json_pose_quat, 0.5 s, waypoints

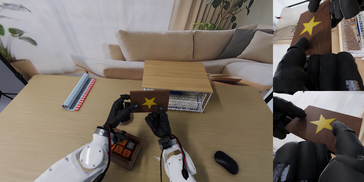R 468 -89 249, 39 8 92, -78 -51 37, 31, tips -1 -125 208, 9 -160 201, -20 -127 106, -7 -125 94, 13 -116 90. L 471 -12 273, 15 -80 59, 98 5 -19, 8, tips -7 145 202, 7 154 193, -19 130 106, -5 129 94, 12 123 88. Camera 93 -24 719, 70 1 -72, 1 -100 -1
{"right": {"position": [0.468, -0.089, 0.249], "rotation": [0.477, 0.155, 0.131, 0.855], "gripper": 0.031, "thumb": [-0.001, -0.125, 0.208], "index": [0.009, -0.160, 0.201], "middle": [-0.020, -0.127, 0.106], "ring": [-0.007, -0.125, 0.094], "little": [0.013, -0.116, 0.090]}, "left": {"position": [0.471, -0.012, 0.273], "rotation": [0.615, 0.246, 0.383, -0.644], "gripper": 0.008, "thumb": [-0.007, 0.145, 0.202], "index": [0.007, 0.154, 0.193], "middle": [-0.019, 0.130, 0.106], "ring": [-0.005, 0.129, 0.094], "little": [0.012, 0.123, 0.088]}}

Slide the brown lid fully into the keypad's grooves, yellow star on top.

{"right": {"position": [0.459, -0.097, 0.226], "rotation": [0.479, 0.120, 0.151, 0.856], "gripper": 0.034, "index": [0.010, -0.160, 0.200]}, "left": {"position": [0.477, 0.019, 0.297], "rotation": [0.615, 0.242, 0.383, -0.646], "gripper": 0.000, "thumb": [-0.007, 0.146, 0.202], "index": [0.007, 0.153, 0.193]}}
